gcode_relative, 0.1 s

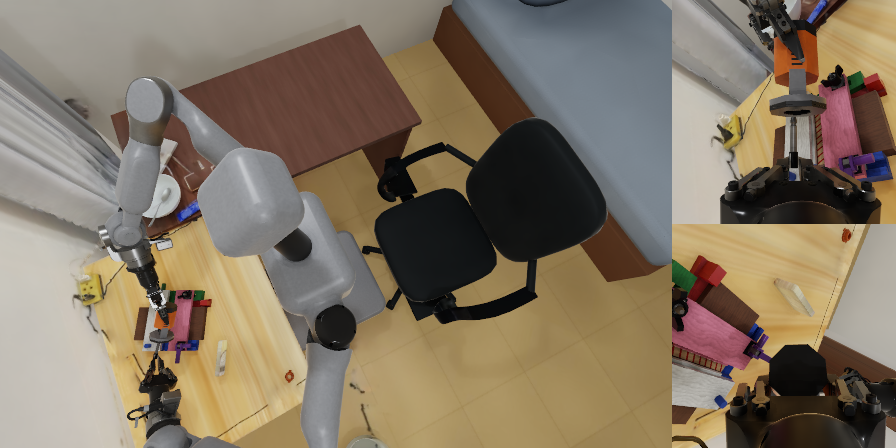R 442 -36 167, 17 78 -60, -34 62 71, 52. L 515 51 135, 17 -79 -59, -72 31 -62, 9. Camera -7 210 1188, -13 -28 -95, -90 43 0

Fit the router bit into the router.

T1 G91 G1 X0.0 Y0.0 Z0.0 A0.0 B0.0 C0.0 S10.7
T2 G91 G1 X-1.7 Y-2.3 Z0.9 A-0.1 B0.1 C0.3 S0.0
